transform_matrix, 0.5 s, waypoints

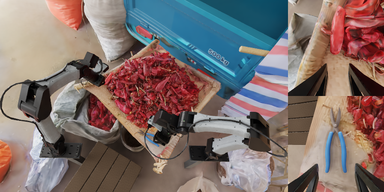R 60 -114 578, -1 38 -92, 87 -46 -20, 60. L 387 223 582, 34 -21 -92, -53 -85 0, 36. Camera -193 -25 1428, 50 -1 -87, 2 -100 3
right matrix: 0.502 0.865 -0.011 0.060 0.802 -0.460 0.382 -0.114 0.325 -0.200 -0.924 0.578; gripper: 0.060
left matrix: 0.777 -0.528 0.343 0.387 -0.484 -0.849 -0.211 0.223 0.402 -0.002 -0.915 0.582; gripper: 0.036

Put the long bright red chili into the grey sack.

right matrix: 0.427 0.903 -0.053 0.060 0.840 -0.375 0.392 -0.087 0.334 -0.212 -0.918 0.529
left matrix: 0.728 -0.604 0.323 0.413 -0.557 -0.797 -0.234 0.209 0.398 -0.010 -0.917 0.534
